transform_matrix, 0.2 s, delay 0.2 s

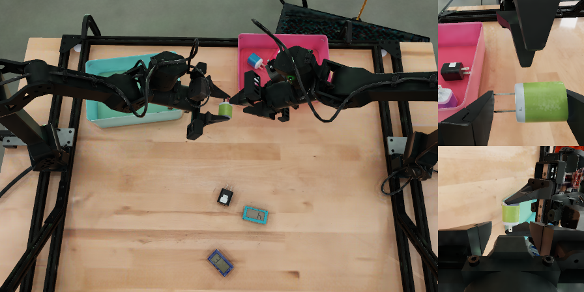R 105 -19 152, 2 81 -58, 1 58 81, 53. L 112 18 127, -2 -90 -43, -100 2 0, 51. Camera -224 27 899, 29 0 -96, 2 -100 0
right matrix: -1.000 0.008 0.016 0.105 0.017 0.584 0.812 -0.019 -0.003 0.812 -0.584 0.152; gripper: 0.053
left matrix: -0.007 -1.000 -0.020 0.112 -0.428 0.021 -0.904 0.018 0.904 0.002 -0.428 0.127; gripper: 0.051

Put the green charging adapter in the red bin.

right matrix: -1.000 0.010 0.013 0.105 0.017 0.586 0.810 0.004 0.001 0.810 -0.586 0.135; gripper: 0.054
left gripper: 0.010
